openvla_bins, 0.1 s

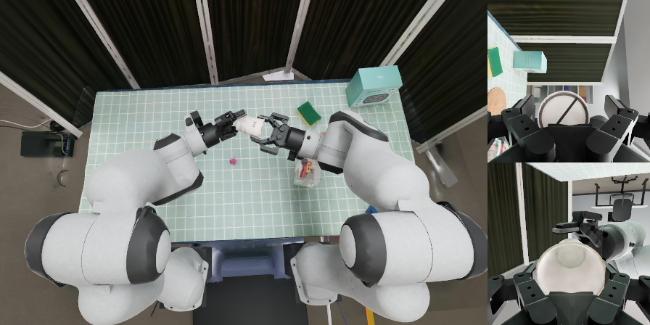R 43 -115 920, -95 -31 10, -32 90 -28, 66. L 3 -146 923, 89 -44 11, -2 -30 -95, 85. Camera 1127, 0 -30 -95

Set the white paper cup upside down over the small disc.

128 128 128 128 128 128 198 128 128 128 128 128 128 255
